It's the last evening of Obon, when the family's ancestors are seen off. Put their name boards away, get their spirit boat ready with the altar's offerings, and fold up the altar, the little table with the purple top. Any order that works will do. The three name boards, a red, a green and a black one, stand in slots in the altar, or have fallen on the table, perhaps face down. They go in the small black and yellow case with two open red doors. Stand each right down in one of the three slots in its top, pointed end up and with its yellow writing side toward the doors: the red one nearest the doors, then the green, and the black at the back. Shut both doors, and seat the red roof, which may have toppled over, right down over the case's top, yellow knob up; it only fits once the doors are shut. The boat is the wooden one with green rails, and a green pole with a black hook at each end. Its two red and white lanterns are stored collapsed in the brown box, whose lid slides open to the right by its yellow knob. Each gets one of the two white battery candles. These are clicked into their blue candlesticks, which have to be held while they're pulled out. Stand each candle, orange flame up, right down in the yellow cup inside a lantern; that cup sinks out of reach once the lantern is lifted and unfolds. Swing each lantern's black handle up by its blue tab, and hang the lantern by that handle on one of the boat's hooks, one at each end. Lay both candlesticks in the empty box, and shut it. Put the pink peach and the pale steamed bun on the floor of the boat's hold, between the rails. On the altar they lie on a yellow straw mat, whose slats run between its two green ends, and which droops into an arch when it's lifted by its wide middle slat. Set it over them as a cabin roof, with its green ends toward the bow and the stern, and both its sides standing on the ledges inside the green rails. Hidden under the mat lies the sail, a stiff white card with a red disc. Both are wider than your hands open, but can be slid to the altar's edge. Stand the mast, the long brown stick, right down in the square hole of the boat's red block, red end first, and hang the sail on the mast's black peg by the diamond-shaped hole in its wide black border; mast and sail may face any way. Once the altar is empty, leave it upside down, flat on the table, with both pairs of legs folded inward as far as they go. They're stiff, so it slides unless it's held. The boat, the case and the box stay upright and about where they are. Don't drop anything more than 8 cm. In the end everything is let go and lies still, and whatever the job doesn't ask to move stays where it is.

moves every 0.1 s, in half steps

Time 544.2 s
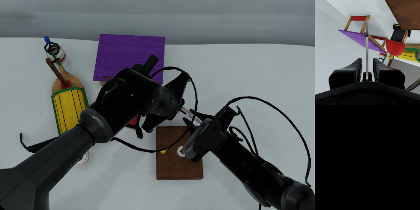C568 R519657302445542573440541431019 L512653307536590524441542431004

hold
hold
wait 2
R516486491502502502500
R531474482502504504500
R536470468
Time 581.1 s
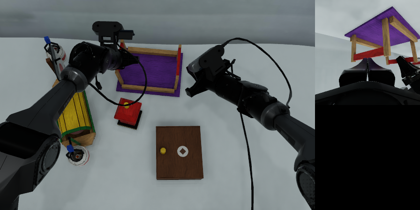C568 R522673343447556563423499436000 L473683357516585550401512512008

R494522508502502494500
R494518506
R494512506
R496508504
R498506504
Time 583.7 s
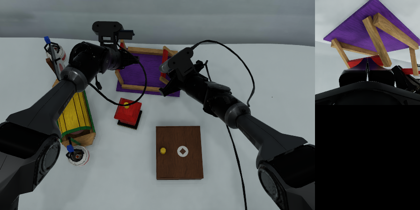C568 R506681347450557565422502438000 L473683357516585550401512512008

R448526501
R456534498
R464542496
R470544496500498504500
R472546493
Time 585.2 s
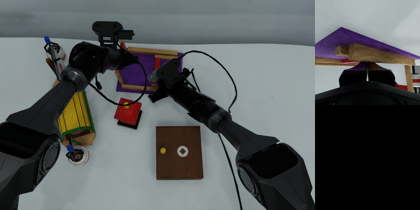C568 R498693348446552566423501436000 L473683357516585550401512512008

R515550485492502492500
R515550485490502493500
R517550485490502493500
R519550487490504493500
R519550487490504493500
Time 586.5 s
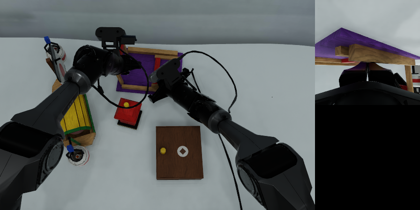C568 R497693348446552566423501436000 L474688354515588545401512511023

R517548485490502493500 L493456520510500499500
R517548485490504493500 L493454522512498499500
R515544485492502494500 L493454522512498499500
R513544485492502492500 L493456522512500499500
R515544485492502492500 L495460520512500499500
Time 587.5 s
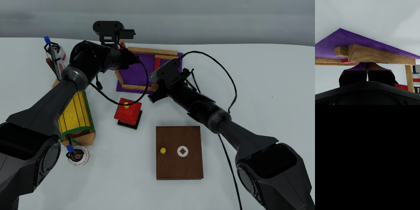C568 R497693348446551567423501437000 L473682357516586549401512510023

R513544485492500492500
R515544485492500492500
R515544485492500492500
R513544485492500492500
R513544485492502492500 L495478482
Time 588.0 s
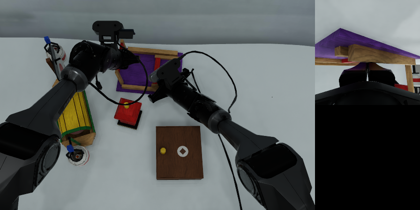C568 R497693348446552566423501437000 L473682357516586549401512510023

R513544485492502492500 L492452466496498500500
R513544485492502492500 L487440479496494494500
R515544485492502492500 L484438499495490486500
R515544485492502492500 L479468523491486476485
R515544485490502493500 L478492541486484469485
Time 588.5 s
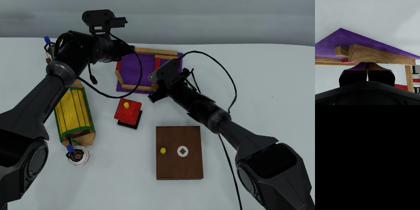C568 R497693348446551567423501436000 L471671356518585550402517507017

R515544485490502493500 L486506533487488475492
R515544485490502495500 L491522524487492477492
R515544487492502492500 L497526520489494477492
R515544485492500492500 L503522522491496474500
R515544485492500492500 L505516514491498480500
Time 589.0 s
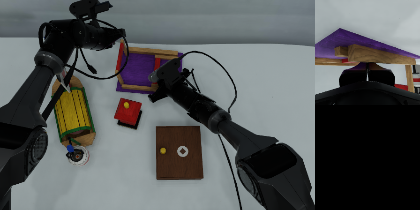C568 R497693348446551567423501437000 L468671366530582549407536497000

R515544485492502492500 L504522504493500486500
R513544485492500492500 L504528498494500492500
R513544485492500492500 L508532496494500494500
R513544485490502493500 L508536498496500494500
R513544485492502492500 L506534500498500494500
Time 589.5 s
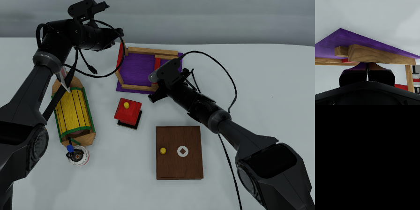C568 R497693348446551566423501437000 L467674367533581548408540496000

R513544485492502492500 L506530502
R515544485492502492500 L506528498
R515544485490502493500 L504526496494500496500
R515544485490502493500 L504522494494500496500
R515544485490502493500 L504518494
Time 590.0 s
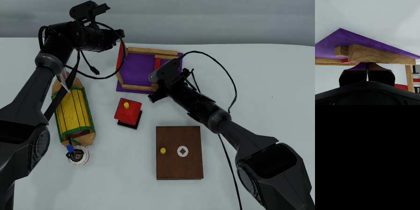C568 R497693348446551567423501437000 L467676368534580549409541496000

R515544487492502492500 L504514494
R517544487492502492500 L506514494
R515544485492502492500 L504512494
R515544485492500492500 L504508496
R515544485492500492500 L502504496
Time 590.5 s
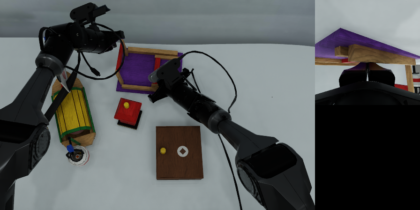C568 R497693348446551567423501437000 L468678367535581547409542495000

R515544485492502492500
R513544485492502492500
R513544485492502492500
R515544485490502493500 L508516498
R515544485490502493500 L518534497500502502500
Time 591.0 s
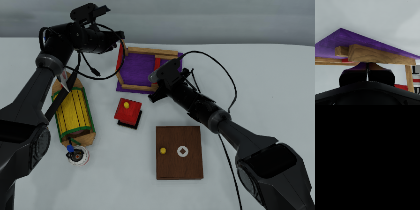C568 R497693348446551567423501437000 L468678367535581547409542495000

R515544485490502495500 L528536495
R515544485492502492500 L540532492
R515544485492500492500 L550506489502500502500
R515544485492500492500 L554482491504498502500
R515544485492502492500 L558488491
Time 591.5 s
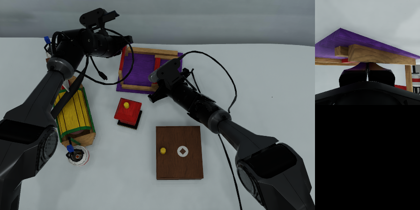C568 R497693348446551567423501437000 L473682366534581547409541495000

R513544485492502492500 L566496491
R513544485492502492500 L570500492
R515544485490502493500 L570504494
R515544485490502493500 L568514493
R515544485490502493500 L562522491
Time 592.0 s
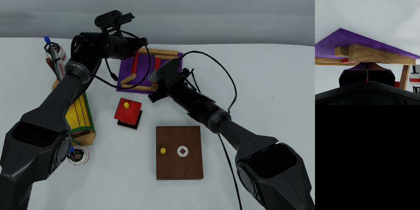C568 R497693348446551567423501437000 L484682365534581548409541495000

R515544485492502492500 L556532491
R515544485492500492500 L550540493502502498500
R515544485492502492500 L542546494
R515544485490502493500 L534548496
R515544485490502493500 L526538497
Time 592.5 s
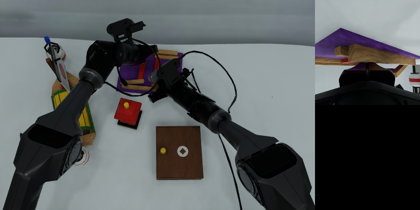C568 R497693348446551567423501437000 L490689364534581548409541496000

R515544485490502493500 L520534493
R515544485492502492500 L516532491
R515544485492500492500 L514532491498500500500
R515544485492500492500 L513532489
R515544485492502492500 L511532487
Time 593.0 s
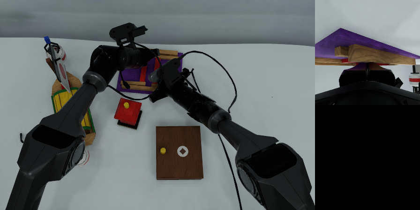C568 R497693348446551567423501437000 L491693364535580549409542496000

R513544483492502492500 L511532485
R513544485492502492500 L505528490
R515544485490502493500 L500524492
R515544485490502493500 L500522492
R515544485490502495500 L500522492
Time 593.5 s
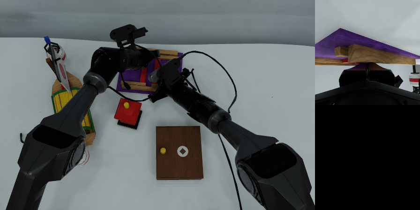C568 R497693348446551567423500437000 L492694364535580549409542496000

R515544485492500492500 L500520492
R515544485492500492500 L500520492
R513544485492500492500 L500520492
R513544485492500492500 L500520492
R513544485492500492500 L500518494
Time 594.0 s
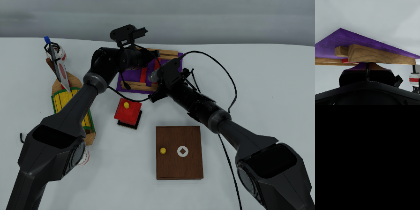C568 R497693348446551567423501437000 L492695364535580549409542496000

R513544483492500492500 L500516494
R513544485492502492500 L498486494
R513544485492502492500 L498454496
R515544485492502492500 L496428496
R515544485492502492500 L496428500
R511504485494500494500 L494392506506498500500
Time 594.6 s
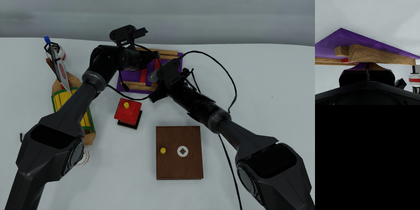C568 R497693348446551567423501436000 L491693361534583544409541494000

R505464488496500496500 L495356514510498499500
R501428490498500498500 L484332509512498499514
R494392500504498502500 L476326501510500501508
R509360512508506506514 L472336495510500501519
R525336521510512507506 L469354488508500504514
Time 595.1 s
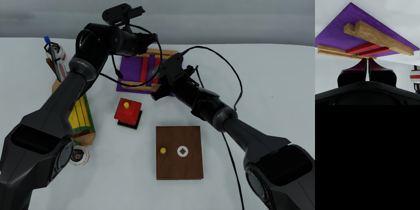C568 R501683347450556566421501439006 L489669360534582545408540496017

R537340514510518507516 L465366480508500504526
R540352506508520508512 L465368476508500504518
R544364498508520508528 L465364472512500501526
R546368494508520508520 L462360470514500501519
R548364490508520510528 L460360468516500501527
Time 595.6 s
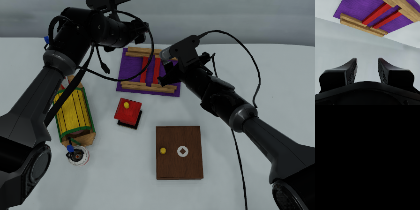C568 R509661346459555573413502451041 L484650353533582546408539497060

R551360485510520509519 L460362466516500501519
R555358481510520509529 L458370460516498501525
R557358479510520509520 L458378456518498501517
R561364475508520510526 L455378450520498501508
R561368471509518512517 L453374448524498499500
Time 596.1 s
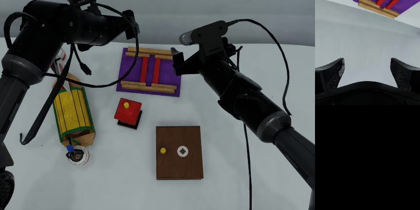C568 R520640342470552580407501464085 L477632343532580550408538499089

R557380469509516512509 L460384458524498499500
R551392471508512510500 L466400470524498499500
R541406476508510510500 L473420477520498499500
R533418480510508507500 L477434483518498499500
R525428483510506507500 L484444493516498499500
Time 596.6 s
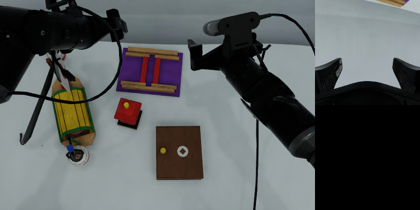C568 R528627337475551582404497473089 L473621337533577556408538501089

R521434485510504507500 L488450501514498499500
R519438487510502505500 L490454504514498499500
R515442489510502505500 L490456504512498499500
R514446491510502505500 L490456504512498499500
R512448491510502505500 L490456503512498499500
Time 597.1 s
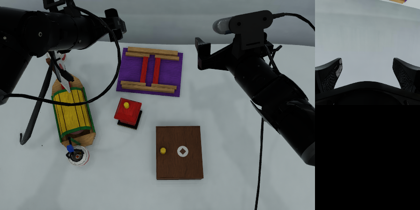C568 R532623334477550584403496476089 L472620337532576557408538502089

R512446491510502505500 L492460502510498497500
R514446491510502505500 L496470504508498498500
R510450494510500505500 L498482504
R506454496510500505500 L500492504
R504458498510500505500
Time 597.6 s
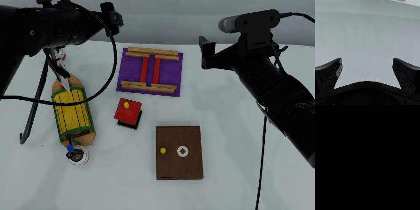C568 R533621334478550584403495477089 L471615337532573560408539503089

R502460498510500505500
R502460498510498505500
R500458498510498503500
R500464500510498503500
R496474502506498504500
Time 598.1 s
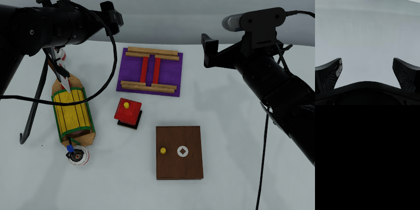C568 R534617333477547585403495477089 L471615337532573560408539503089

R496484502
R498490502
R498494502
R500494502
hold
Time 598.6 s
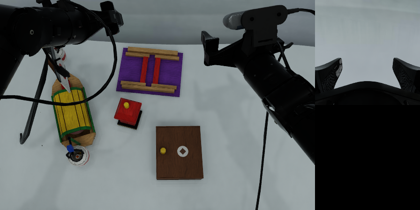C568 R534616333477546586403495476089 L471615337532573561408539503089

hold
hold
hold
hold
hold
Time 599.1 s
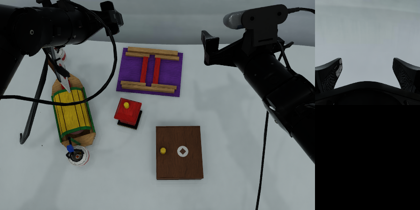C568 R534616333476546586403495476089 L471615337532573561408539503089

hold
hold
hold
hold
hold
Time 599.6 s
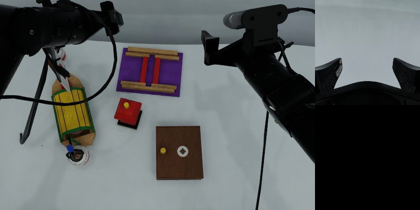C568 R534616333476546586403495476089 L471615337532573561408539503089

hold
hold
hold
hold
hold
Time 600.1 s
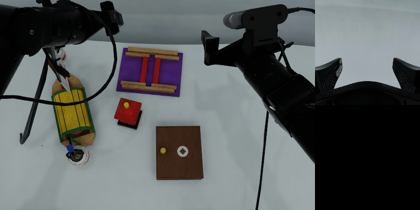C568 R534616333476546586403495476089 L471615337532573561408539503089

done
